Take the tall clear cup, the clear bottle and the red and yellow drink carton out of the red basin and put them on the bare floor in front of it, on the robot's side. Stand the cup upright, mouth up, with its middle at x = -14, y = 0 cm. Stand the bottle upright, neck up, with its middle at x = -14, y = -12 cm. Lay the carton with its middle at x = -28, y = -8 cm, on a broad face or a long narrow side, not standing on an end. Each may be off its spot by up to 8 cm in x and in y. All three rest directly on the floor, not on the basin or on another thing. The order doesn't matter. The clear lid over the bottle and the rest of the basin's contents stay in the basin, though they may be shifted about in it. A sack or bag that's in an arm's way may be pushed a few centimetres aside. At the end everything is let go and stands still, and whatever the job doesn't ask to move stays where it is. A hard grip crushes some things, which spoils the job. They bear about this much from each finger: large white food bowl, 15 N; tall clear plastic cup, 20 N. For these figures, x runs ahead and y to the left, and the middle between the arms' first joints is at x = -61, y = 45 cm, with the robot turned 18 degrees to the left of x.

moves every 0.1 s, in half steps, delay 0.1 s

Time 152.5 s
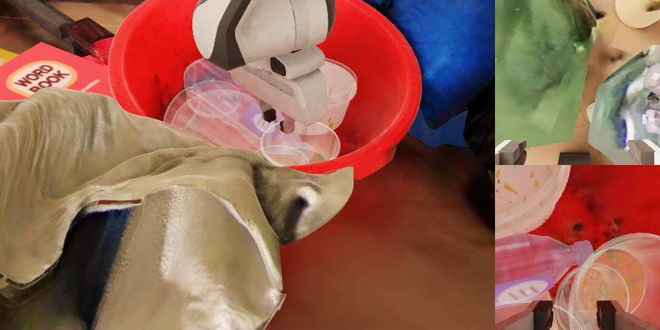C542 R513664456511599487557483419031e541535380 L400581180498600504551498586078e501499119

R495516506497502505494
R493514505497502505494
R492512507497502505494
R492512507497502505494
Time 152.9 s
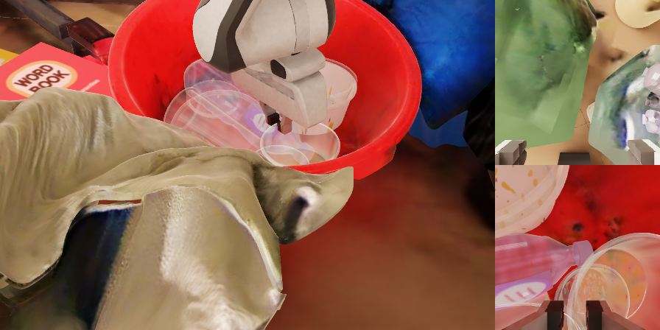C542 R513665455511599487557483419017e541536381 L400581180498600504551498586078e501499119

R494512508497502505495
R494510508498500504495
R494508508498500504495
R495504506499498502495
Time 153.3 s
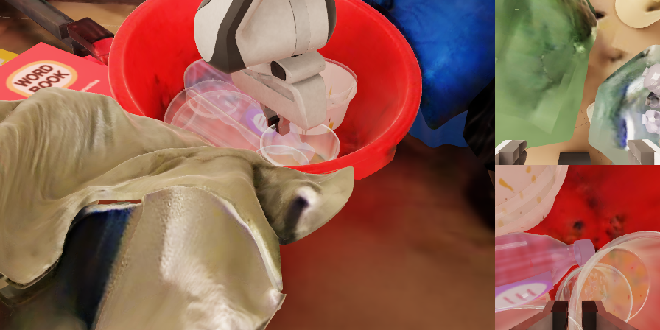C542 R512666456509599486556484419008e541536381 L400581180498600504551498586078e501499119

R496502503499498502495
R498502499498498499495
R499504497498500499495
R499504497498500499507
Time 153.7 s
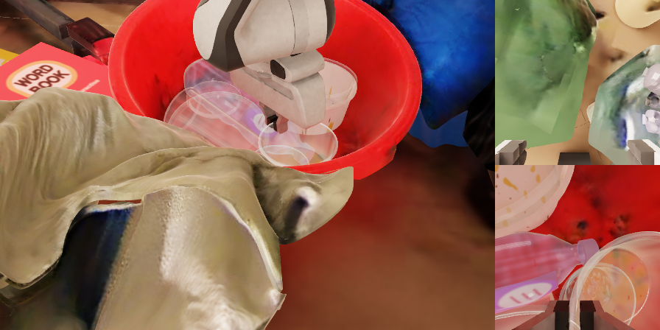C542 R512666457508599486557484419007e541537382 L400581180498600504551498586078e501499119

hold
hold
hold
hold
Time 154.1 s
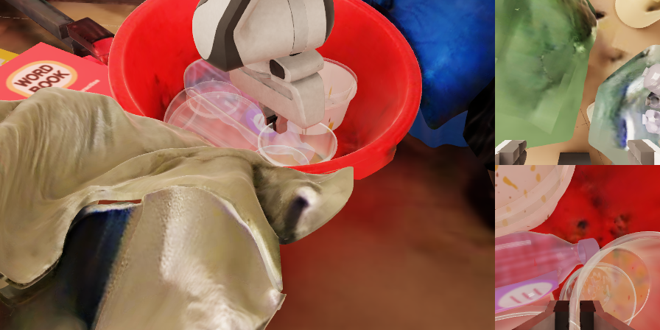C542 R512666457508599486557484419007e541537382 L400581180498600504551498586078e501499119

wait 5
R502458505500484500500
R503416513498470499500
R502380521500458500500
R506350532500450500500
R509352543501448498500
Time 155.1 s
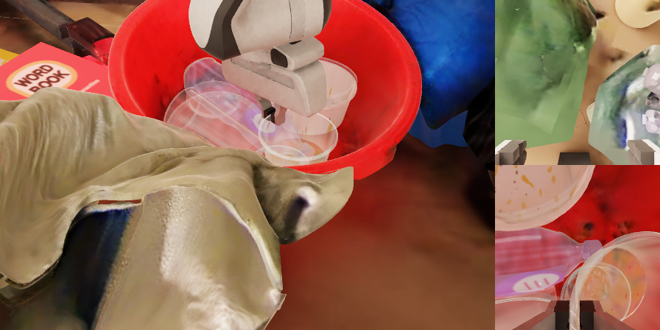C542 R510659459509598485570483430007e542534381 L400581180498600504551498586078e501499119

R515370550501448498500
R518410566501448498500
R519444577501448498500
R517470585502448496500
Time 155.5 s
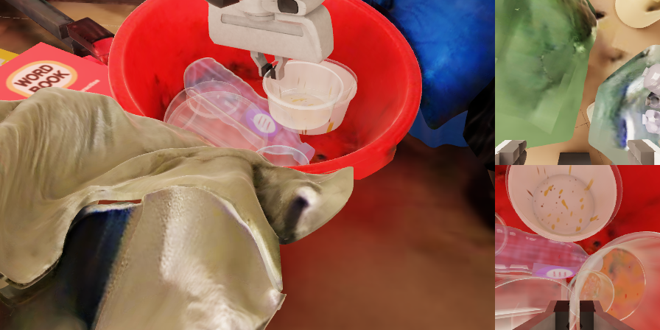C542 R510645467511599487586484451007e546531381 L400581180498600504551498586078e501499119

R512484594502448496500
R509494601502448496500
R506496607504448497500
R505500604505448496500
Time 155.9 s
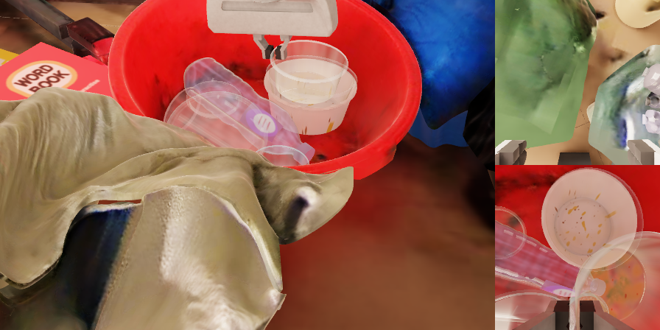C542 R511646478512599489596485476007e547538387 L400581180498600504551498586078e501499119

R505500599505450496500
R506520580505458496500
R507536560505464496500
R508526542505476494500
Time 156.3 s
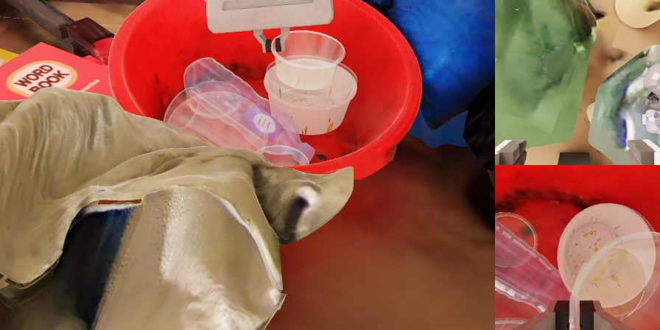C542 R512651488513599491599487498007e548548393 L400581180498600504551498586078e501499119

R507526530505482494500
R505518525507486495500
R503512524509486496500
R506508523509488496500
